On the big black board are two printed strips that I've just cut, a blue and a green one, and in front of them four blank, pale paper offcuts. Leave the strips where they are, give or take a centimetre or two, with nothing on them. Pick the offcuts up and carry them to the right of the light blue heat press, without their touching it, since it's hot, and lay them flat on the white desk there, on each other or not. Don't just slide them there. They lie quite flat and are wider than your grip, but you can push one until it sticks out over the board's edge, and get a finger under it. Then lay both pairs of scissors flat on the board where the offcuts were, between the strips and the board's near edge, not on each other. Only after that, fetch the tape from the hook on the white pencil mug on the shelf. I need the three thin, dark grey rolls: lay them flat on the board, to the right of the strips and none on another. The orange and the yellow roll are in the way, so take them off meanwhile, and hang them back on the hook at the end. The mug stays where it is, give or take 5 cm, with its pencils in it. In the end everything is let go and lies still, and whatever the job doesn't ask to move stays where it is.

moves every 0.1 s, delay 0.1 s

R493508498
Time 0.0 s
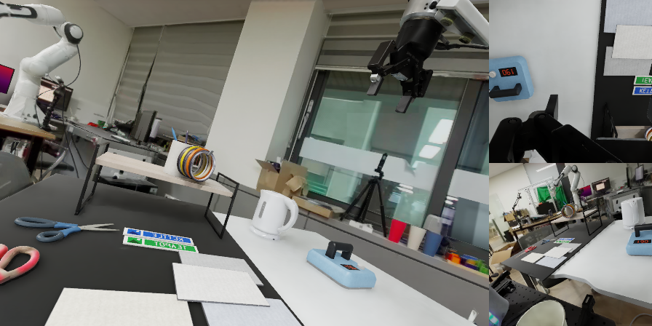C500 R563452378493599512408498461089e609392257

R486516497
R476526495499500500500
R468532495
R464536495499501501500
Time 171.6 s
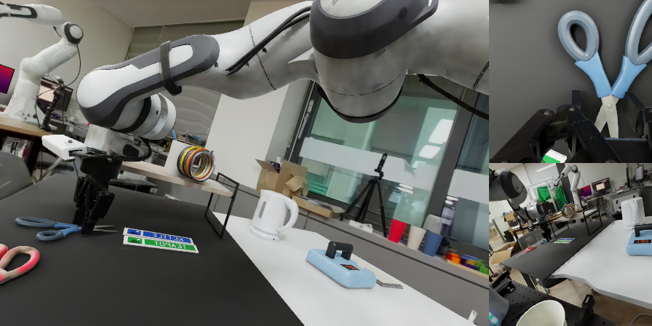C500 R427564378501600498421503561048e528457329

R493504505502501501460
R494501505502501501460
R497502503501501501464
R500502501500500500473
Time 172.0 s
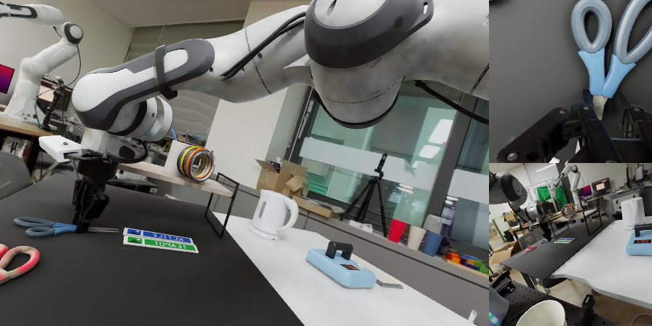C500 R425565380500600500421500562025e527460328

R502503500500500500477
R502503500499500500477
R502503500499500500477
R502503500
R502503500
R502503500
R502503500
R502502500
R502502500
R502503500
R502503500
R502502500
R502502500
R502503500
R502503500
R502491500
R502480500
R511462498499501500490
R521445496499503500490
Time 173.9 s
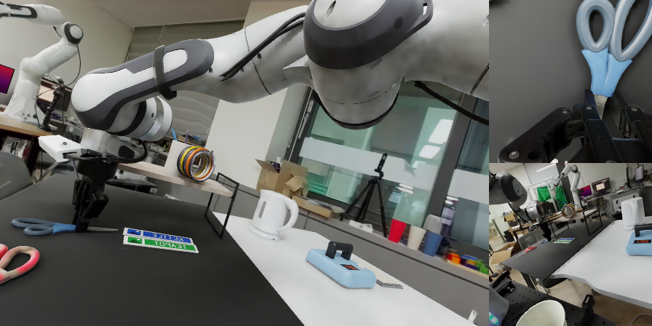C500 R425564380500600500421500562023e527459328

R536447492499504499490
R550456487499505499490
R561469482498506499490
R556479481498505499490
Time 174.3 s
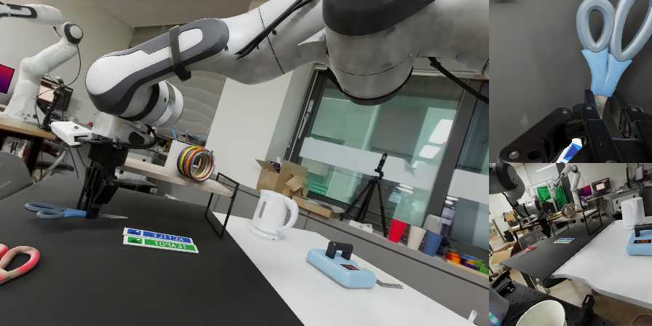C500 R429555381499600501424499565023e530448329

R559482479498505499490
R560482477498506499490
R563481476499507500490
R554479479499505500490
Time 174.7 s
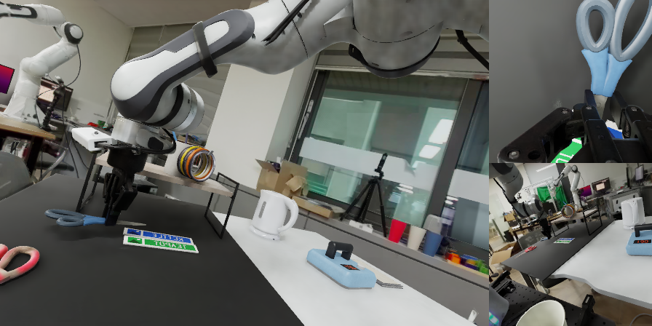C500 R441556378500600501428500569023e536435329

R556478479499505500490
R558478479499506500490
R561480478499507500490
R552480480499506501490
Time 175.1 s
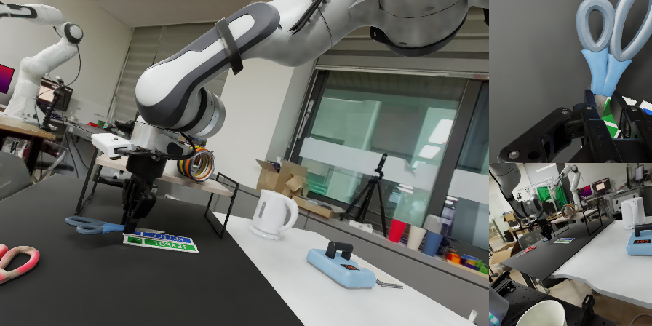C500 R453555376501600501432500573023e541425328

R553481479499506501490
R555482479499506501490
R559483478499507501490
R553491479499506501490
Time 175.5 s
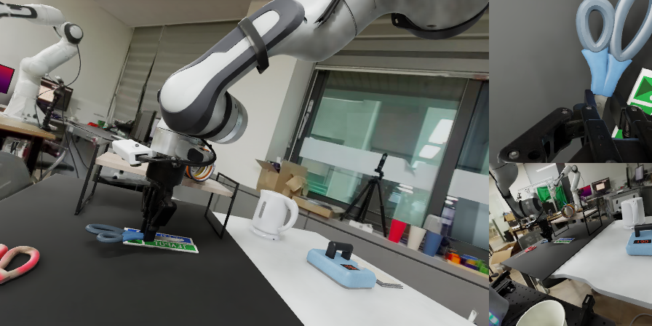C500 R465555373501600500436501577023e546418327

R545498481499505501490
R532504484499503501490
R521507486e504490492
R514505489e502493493
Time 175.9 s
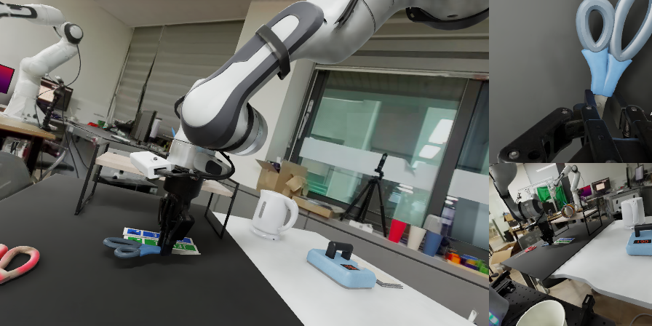C500 R476558371502600500439501579023e549414326

R509505491
R506504492
R505504493
R505502494
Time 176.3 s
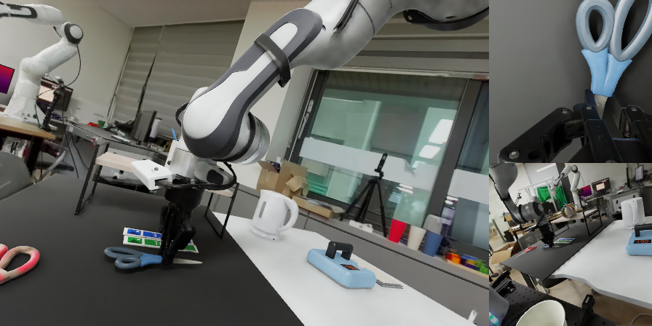C500 R477562370502600500440501580023e548415326

R505501494
R504501495
R503500495
R503500495
